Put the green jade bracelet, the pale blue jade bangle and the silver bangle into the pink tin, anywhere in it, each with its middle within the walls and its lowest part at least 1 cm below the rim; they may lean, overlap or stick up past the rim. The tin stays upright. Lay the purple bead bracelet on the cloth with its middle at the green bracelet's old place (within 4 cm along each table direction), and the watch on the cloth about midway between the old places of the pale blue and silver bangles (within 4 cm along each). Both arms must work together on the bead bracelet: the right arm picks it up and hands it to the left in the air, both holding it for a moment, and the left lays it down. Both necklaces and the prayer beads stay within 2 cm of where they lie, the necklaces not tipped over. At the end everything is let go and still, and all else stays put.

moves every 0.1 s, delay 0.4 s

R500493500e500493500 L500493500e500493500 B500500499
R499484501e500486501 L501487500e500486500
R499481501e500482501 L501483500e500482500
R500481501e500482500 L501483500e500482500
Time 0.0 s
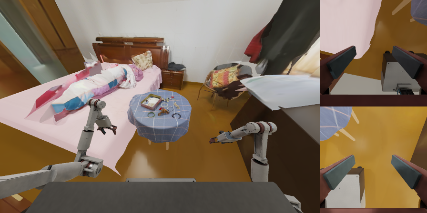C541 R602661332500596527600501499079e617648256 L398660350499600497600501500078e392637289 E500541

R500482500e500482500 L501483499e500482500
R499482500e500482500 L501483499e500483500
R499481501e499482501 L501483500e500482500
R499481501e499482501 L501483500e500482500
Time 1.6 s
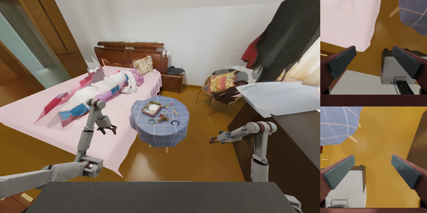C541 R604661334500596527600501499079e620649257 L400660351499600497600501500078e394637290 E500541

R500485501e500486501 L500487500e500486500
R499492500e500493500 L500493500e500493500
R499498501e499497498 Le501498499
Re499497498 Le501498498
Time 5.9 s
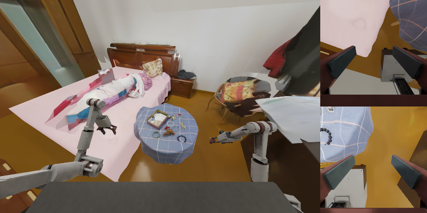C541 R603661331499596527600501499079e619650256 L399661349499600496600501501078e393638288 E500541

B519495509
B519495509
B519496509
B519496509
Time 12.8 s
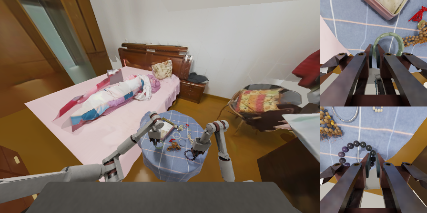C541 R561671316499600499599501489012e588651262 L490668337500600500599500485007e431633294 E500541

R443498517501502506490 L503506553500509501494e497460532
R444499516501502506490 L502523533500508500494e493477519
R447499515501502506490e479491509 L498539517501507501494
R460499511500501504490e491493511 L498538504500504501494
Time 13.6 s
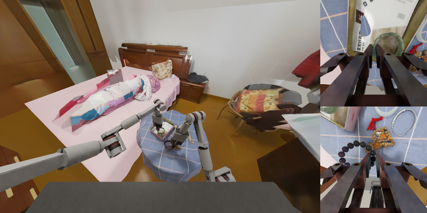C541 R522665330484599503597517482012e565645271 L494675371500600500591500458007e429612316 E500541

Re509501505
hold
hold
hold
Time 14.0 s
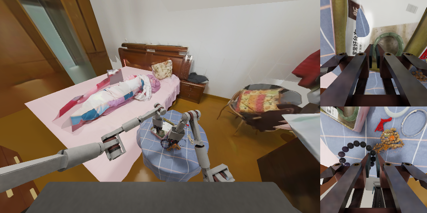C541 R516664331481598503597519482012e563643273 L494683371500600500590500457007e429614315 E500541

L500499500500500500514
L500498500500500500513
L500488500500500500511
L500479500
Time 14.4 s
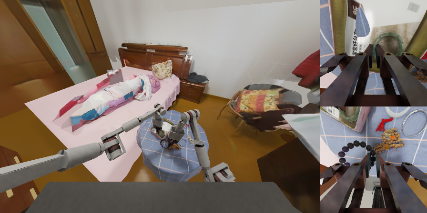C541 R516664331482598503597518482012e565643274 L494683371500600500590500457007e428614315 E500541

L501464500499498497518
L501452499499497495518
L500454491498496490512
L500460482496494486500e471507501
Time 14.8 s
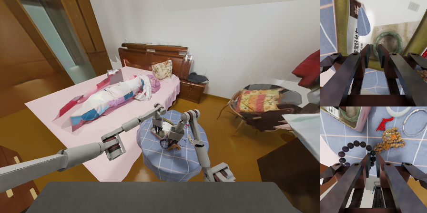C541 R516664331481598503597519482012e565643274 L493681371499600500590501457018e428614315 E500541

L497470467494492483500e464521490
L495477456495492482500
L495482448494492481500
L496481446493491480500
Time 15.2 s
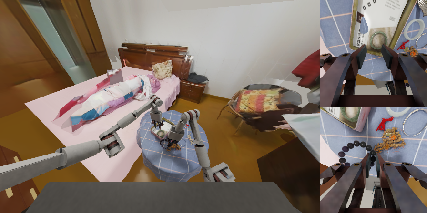C541 R516664331481598503597519482012e565643274 L494662368511599497592489462035e424614316 E500541

L499489453494492483500
L502495461496494486500
L506505477497497492500e491519474
L509513490498498496500e494510485
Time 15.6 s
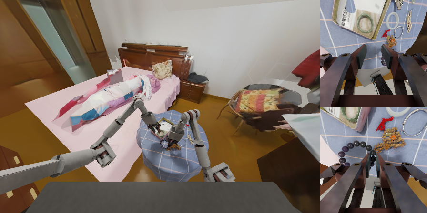C541 R516664331481598503597519482012e565643274 L493651349538592492589461476036e412627306 E500541

L505509496
L500503497
hold
hold
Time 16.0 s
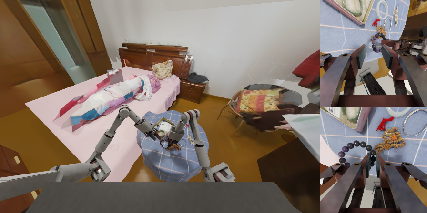C541 R516664331481598503597519482012e565643274 L495650336555583490582444485036e407638293 E500541

hold
L505508500
L510516499
L511519497
L510517497
L508514497
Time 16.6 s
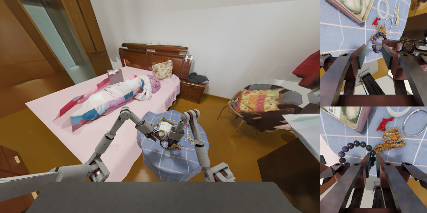C541 R516664331481598503597519482012e565643274 L496653335555583490582444486036e407640291 E500541

L506511498
L503506499500500500465
L501501499500500500465
L500499499500501500477
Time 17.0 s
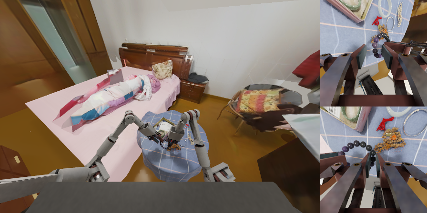C541 R516664331481598503597519482012e565643274 L499660335555583491582444486036e407641288 E500541

L500500500500501500490
L500500500500500500490
L500500500500500500490
hold
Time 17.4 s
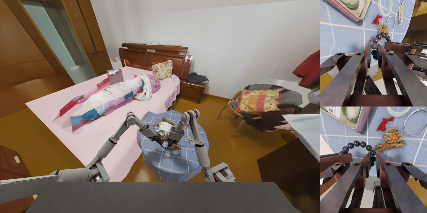C541 R516664331481598503597519482012e565643274 L501661334556583491582444486012e408642287 E500541

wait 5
R501499500500500500514
R501498500500500500513
R503488499500500500511
R505478500e507493518
R518485506500503499505e516495520 L490507502
R532495511499506496505 L480514504
R545509515498509494500 L474528504
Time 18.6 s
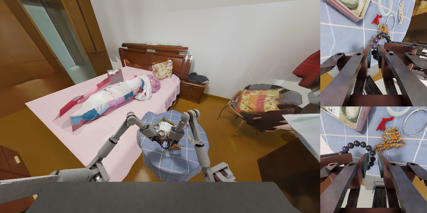C541 R516663331482598502597518482022e565643275 L501662334555583490581444485012e408642287 E500541

R554520519498511492500 L473538504
R558525519498512491500 L482535502
R557525518497512492500 L494526500
R543521514498510494500 L500518499
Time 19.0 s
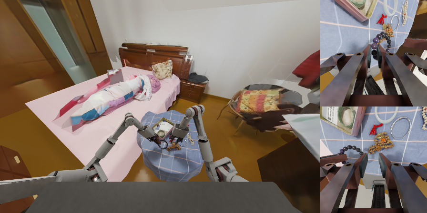C541 R526659333485599502596515477027e571641281 L496666335555583491582444485011e404643285 E500541

R530516509499507495500 L500514499
R514508504499503498500 L500508500
R504502501 L499502500
hold
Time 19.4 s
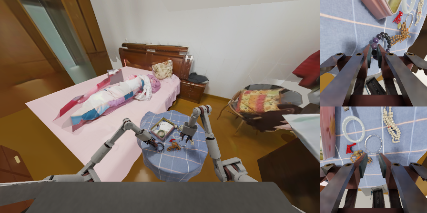C541 R549668342497600501592503461027e582643283 L490679336555583490582444486011e398646279 E500541

hold
L500499500500500500514
L499498500500500500513
R501512499 L494491501500500500511
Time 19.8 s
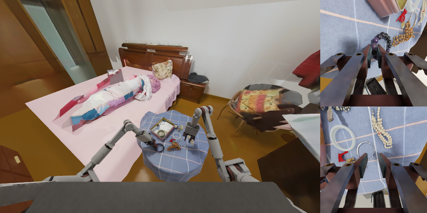C541 R554671343500600500590500457027e586643282 L490682336555583490582444486011e398646278 E500541

R503525498 L489484502
R503529496 L483473504
R502528497 L478466505
R501522498 L481471506
R501515498 L486478504
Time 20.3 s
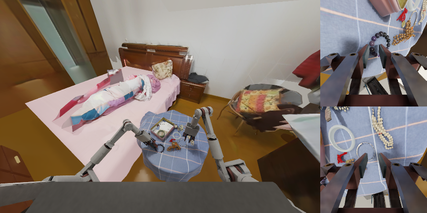C541 R554675344500600501590501457027e586644280 L489680336555583490582444486023e397646279 E500541

R500507499500500500473 L493489502
R500502499500500500473 L498496502
R500500500500500500484
R499500499
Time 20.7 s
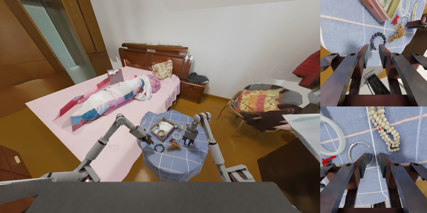C541 R555685343499600500590501457027e588647275 L481668337555583490582444486023e393643283 E500541

hold
hold
hold
hold
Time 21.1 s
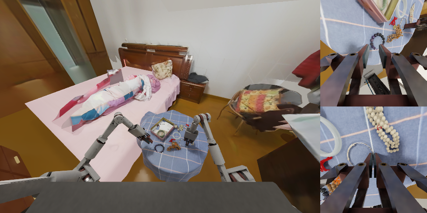C541 R555686343500600500590500457003e588647275 L480666338555583490582444486023e393643284 E500541

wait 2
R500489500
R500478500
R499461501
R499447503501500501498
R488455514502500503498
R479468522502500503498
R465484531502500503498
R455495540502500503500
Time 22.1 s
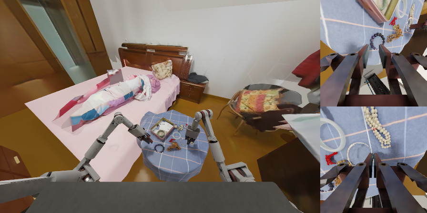C541 R556675341501600499590499457003e587645279 L480666338555583490582444486023e393643284 E500541

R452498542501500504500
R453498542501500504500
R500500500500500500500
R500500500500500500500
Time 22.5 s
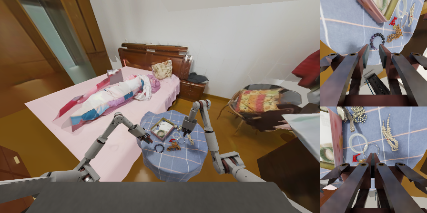C541 R545664353496600502590505456000e580638290 L480666338555583490582444486023e393643284 E500541

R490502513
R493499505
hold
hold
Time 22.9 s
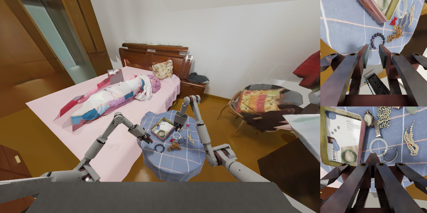C541 R534664362493600503590508457000e572632296 L480666338555583490582444486023e393643284 E500541

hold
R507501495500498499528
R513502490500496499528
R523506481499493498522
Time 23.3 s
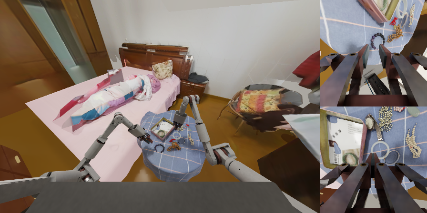C541 R532664365492600504590509456000e572631297 L480666338555583490582444486023e393643284 E500541

R532508475498491496505
R535512473499491495500
R534514473499491496500
R526514479499493497500
R518512487499495498500
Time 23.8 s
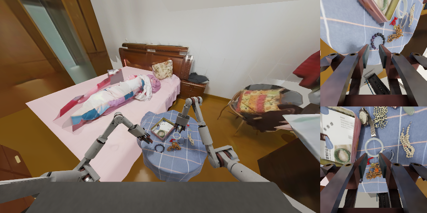C541 R539665359494600502593506464027e576634294 L480666338555583490582444486023e393643284 E500541

R509506494500497499500
R503501499
hold
hold
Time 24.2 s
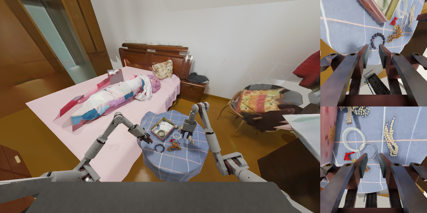C541 R551670349499600500597501475027e586640288 L480666338555583490582444486023e393643284 E500541

hold
R489501503
R479502505
R470504507
R465505508
R474514505
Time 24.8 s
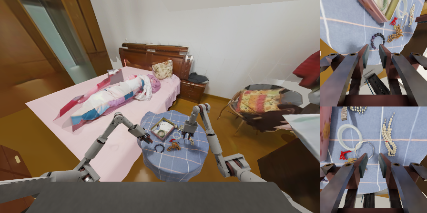C541 R552672348500600500597500477027e586641287 L480666338555583490582444486023e393643284 E500541

R486524503
R495525500
R499522498
R501517499
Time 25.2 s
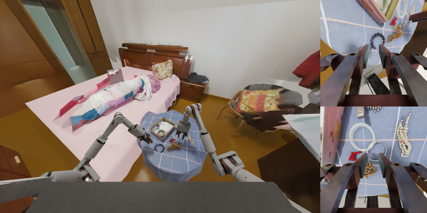C541 R540674351500600500597500477027e580639288 L480666338555583490582444486023e393643284 E500541

R501513499
R500507499499500500473
R500500500500500500500
R500500500500500500511
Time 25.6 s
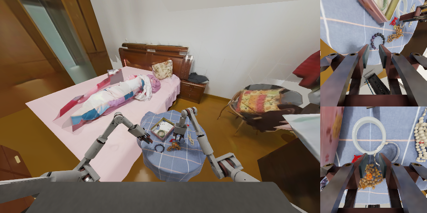C541 R537682352499600501597501477027e578641286 L480666338555583490582444486023e393643284 E500541

R503506500500500499526
R501501500500500500520
hold
hold
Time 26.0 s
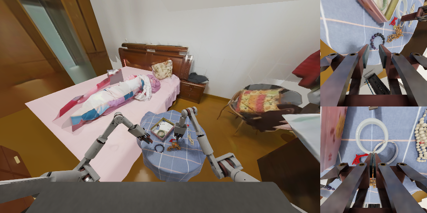C541 R536682353498600502598502478004e578641286 L480666338555583490582444486023e393643284 E500541

hold
R502489499
R503477499
R517481498500501499500
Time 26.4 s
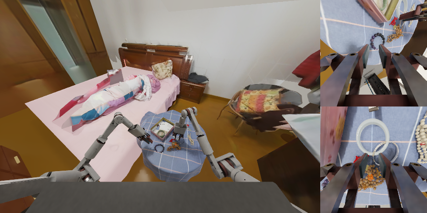C541 R536682353498600502598502478026e578641286 L480666338555583490582444486023e393643284 E500541

R531489494
R535500493
R533509493499501499500
R519520495
R507527498
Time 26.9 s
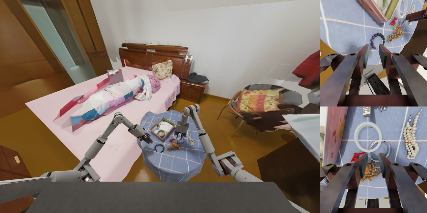C541 R541676351499600501597501478026e580640287 L480666338555583490582444486023e393643284 E500541

R502522498
R501515498
R500507500499500500474
R500501500500500500474
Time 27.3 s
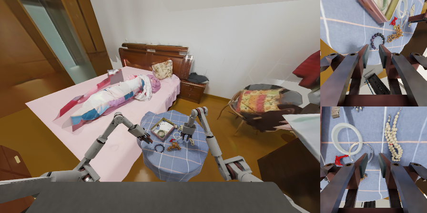C541 R551681350500600501597500476026e588643283 L480666338555583490582444486023e393643284 E500541

R499500500500500500485
hold
hold
hold
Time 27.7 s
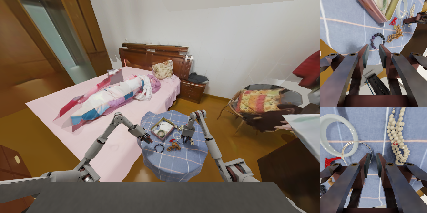C541 R552686349500600500597500476010e588644281 L480666338555583490582444486023e393643284 E500541

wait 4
R500490500
R500479500
R500464500500500501497
R499449502501500502497
R491455511502500502497
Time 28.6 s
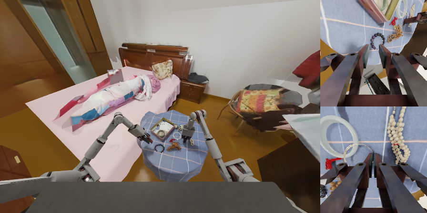C541 R552686349500600499597500476004e588644282 L480666338555583490582444486023e393643284 E500541

R483466517502500503497
R471482527501500504497
R461494536501500504497
R455497538501500504497
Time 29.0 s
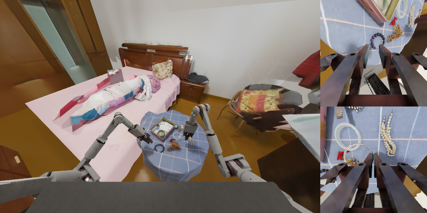C541 R552671349500600499597500476004e587640288 L480666338555583490582444486023e393643284 E500541

R454498539501500504497
R453498540500499504497
R454498540500499503497
R462507532501500503497
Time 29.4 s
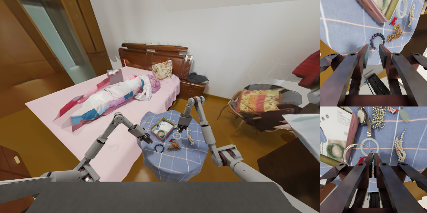C541 R539664362494600501597507476004e578632298 L480666338555583490582444486023e393643284 E500541

R472515523501500503497
R484529512
R494542504500500502497
R499534501
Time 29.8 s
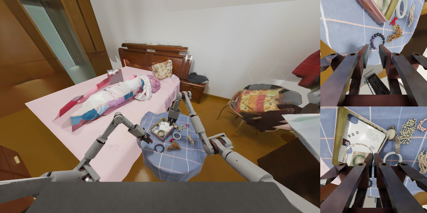C541 R520664379488599503597512477004e568621306 L480666338555583490582444486023e393643284 E500541

R501524497
R500517498e506503500
R500513500e506502501
R503508501
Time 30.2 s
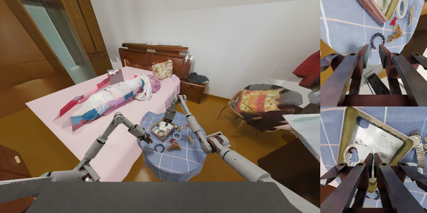C541 R513677384485599504596516477004e565619307 L480666338555583490582444486023e393643284 E500541

R501502500
hold
hold
R500499500500500500514
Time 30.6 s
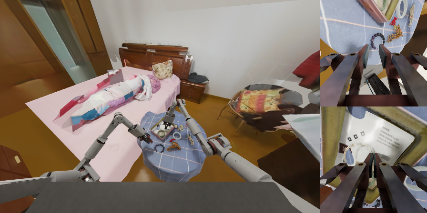C541 R512684383484599503596516477004e566621305 L480666338555583490582444486023e393643284 E500541

R500498500500500500513
R500487500500500500511
R500477500
R502464500500500499517
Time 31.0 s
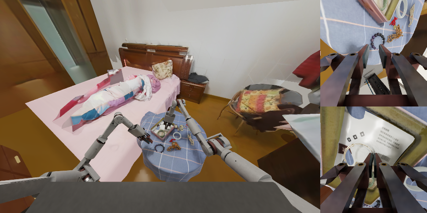C541 R512684383484599503596516477004e566621305 L480666338555583490582444486023e393643284 E500541

R504456498500500498517
R515466491500500498511
R526481483500499497500
R539494475500499495500
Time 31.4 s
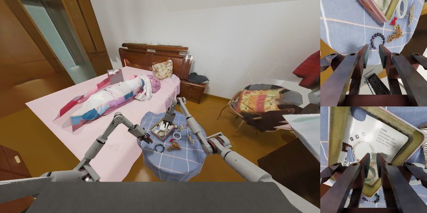C541 R513678382485599502596515477018e566620306 L480666338555583490582444486023e393643284 E500541

R548504467499499494500
R550511465499500494500
R549513466499500494500
R536515475499499495500
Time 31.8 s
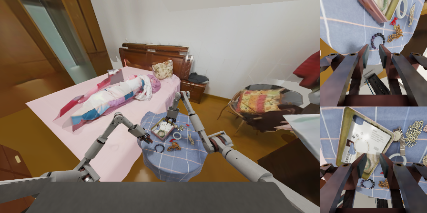C541 R521665377489599502597511478031e570621307 L480666338555583490582444486023e393643284 E500541

R523514485499500497500
R512508492
R503503497
hold
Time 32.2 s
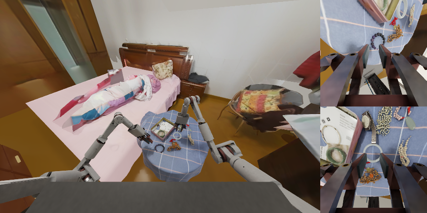C541 R541669364498600500598502479031e580631299 L480666338555583490582444486023e393643284 E500541

hold
hold
R500511501
R500523502
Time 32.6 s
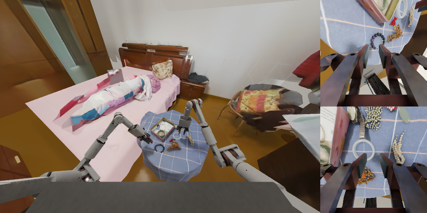C541 R545672360500600499598500479031e584635296 L480666338555583490582444486023e393643284 E500541

R500527500
R501526499
R501519499
R500513499
R500507499500500500469
R500502500500500500469
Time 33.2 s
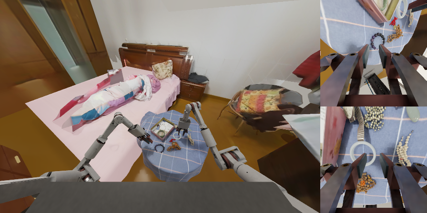C541 R545680362499600500598501479031e584636293 L480666338555583490582444486023e393643284 E500541

R500500500500500500480
R500500500500500500492
R500500500500500500492
R500500500500500500492
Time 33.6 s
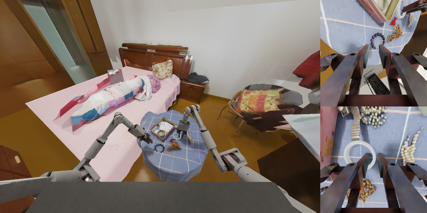C541 R545685361499600500598501479015e585638291 L480666338555583490582444486023e393643284 E500541

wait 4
R500490496
R500480493
R499464496
R499450498501500502492
R490456509502500503492
R483469516501500503492
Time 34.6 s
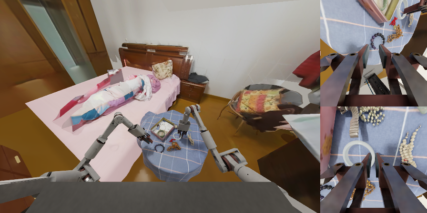C541 R546683359500600499598500479009e585637292 L480666338555583490582444486023e393643284 E500541

R469483526501500504492
R459494535501500505492
R454498538501499505492
R453498539501499505492
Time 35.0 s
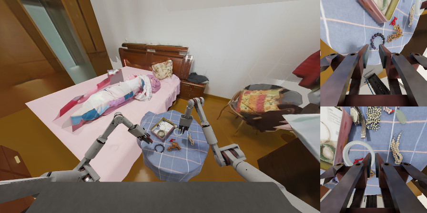C541 R544667360498600500598502478009e583633298 L480666338555583490582444486023e393643284 E500541

R460504532501500504492
R468510525501500504492
R481525514
R491538506500500502492
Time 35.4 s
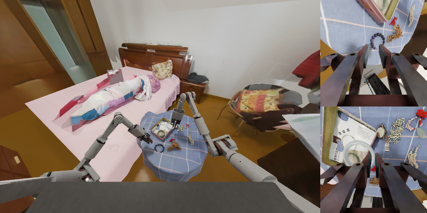C541 R527664376491600502597509479009e574623306 L480666338555583490582444486023e393643284 E500541

R497533500
R500523498
R501517499
R500514500
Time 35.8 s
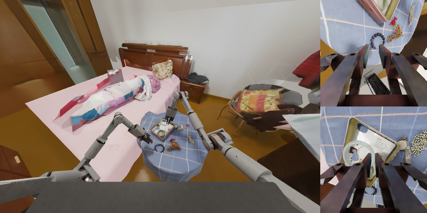C541 R516671386486599504597515479009e567617310 L480666338555583490582444486023e393643284 E500541

R500507500
hold
hold
hold
